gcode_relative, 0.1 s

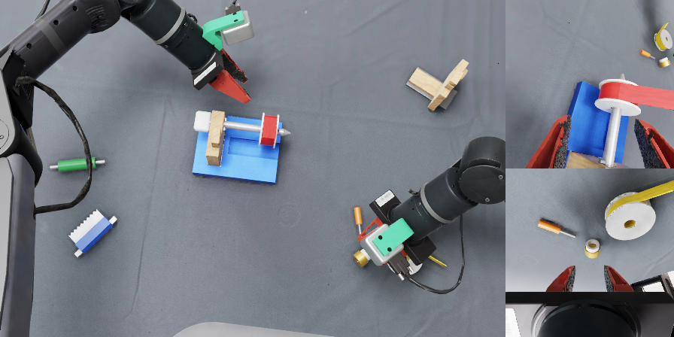R 296 -139 58, -39 44 -81, -75 -66 0, 38. L 515 90 115, -29 -69 -66, -81 -19 55, 46. Camera 206 41 921, 22 2 -97, 9 -100 0

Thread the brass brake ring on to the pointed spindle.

T1 G91 G1 X-1.0 Y-0.4 Z-0.1 A0.0 B-0.1 C0.2 S37.7
T2 G91 G1 X0.0 Y0.0 Z0.0 A0.0 B0.0 C0.0 S46.0
